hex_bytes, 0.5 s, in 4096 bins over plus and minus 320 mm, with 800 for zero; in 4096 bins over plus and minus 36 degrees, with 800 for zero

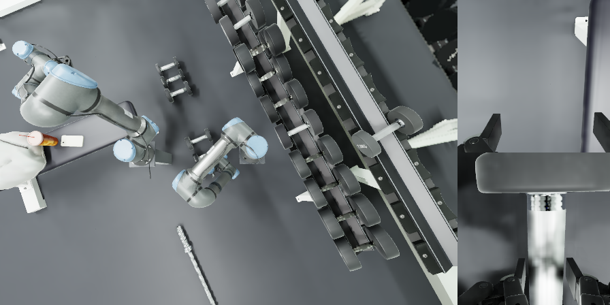R -134 1655 20, -2 100 -1, 40 0 -92, 42. L -904 1104 538, 0 100 0, 40 0 -92, 87. Camera 1708, 1 99 10, 100 -1 0

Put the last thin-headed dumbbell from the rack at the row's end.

8057FF7417FA808801001800800800800800800000
